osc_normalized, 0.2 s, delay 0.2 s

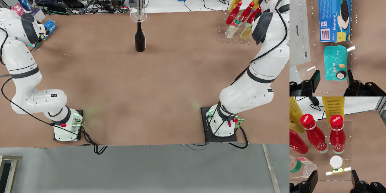R 619 -852 252, 49 -9 -87, -18 -98 0, 70. L 641 872 91, 26 48 -84, -40 -74 -54, 57. Camera -304 -4 1158, 37 -1 -93, -3 -100 -1

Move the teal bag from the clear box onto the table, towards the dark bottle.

[0.042, -0.007, -0.071, 0.000, 0.000, 0.000, -0.53, 0.006, 0.010, -0.036, 0.000, 0.000, 0.000, -0.24]
